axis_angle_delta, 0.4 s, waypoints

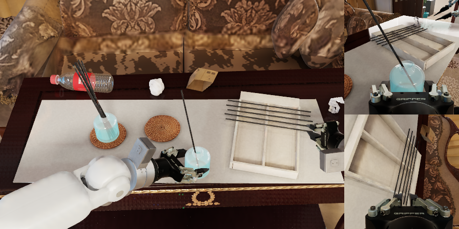R 700 -347 100, 82 17 -55, 54 9 84, 15. L 643 -51 36, 51 -70 -49, -81 -59 0, 68. Camera 8 -3 886, 69 2 -72, 1 -100 -2

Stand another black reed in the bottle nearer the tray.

right position: 0.6 -2.2 -2.2; rotation: 0.65 0.42 -0.63 7.8; gripper: 1.6
left position: 0.0 0.0 -0.4; rotation: 0.45 0.86 -0.23 0.9; gripper: 5.8
